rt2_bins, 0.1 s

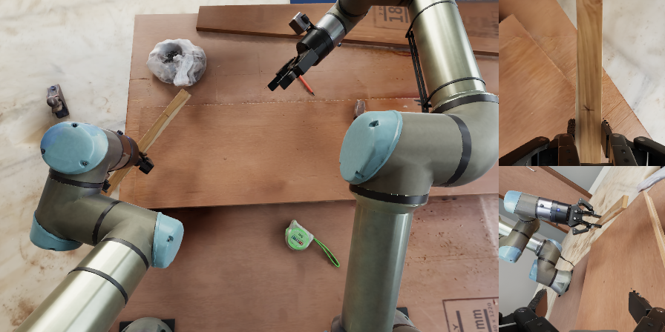R 628 -44 250, -66 72 -20, 46 18 -87, 88. L 487 320 183, 29 11 -95, 60 76 27, 29. Camera 272 47 824, 25 -3 -97, -4 -100 2

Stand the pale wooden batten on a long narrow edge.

0 124 132 127 128 128 128 0 130 109 138 138 124 111 255
